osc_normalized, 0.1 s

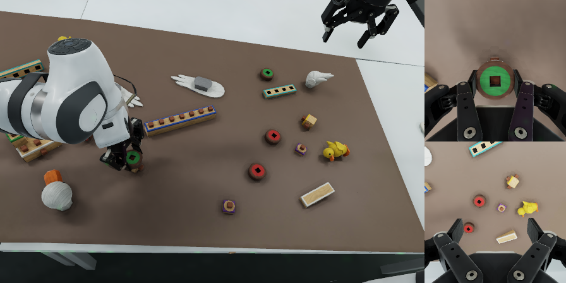R 555 -379 327, -4 0 -100, -7 -100 1, 87. L 354 106 40, -10 -23 -97, -91 42 0, 52. Camera 8 11 714, 52 -15 -84, -2 -99 16

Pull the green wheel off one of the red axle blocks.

[-0.011, 0.052, -0.018, 0.028, 0.013, 0.050, -0.68, 0.006, 0.005, 0.018, 0.003, 0.002, -0.002, 0.73]
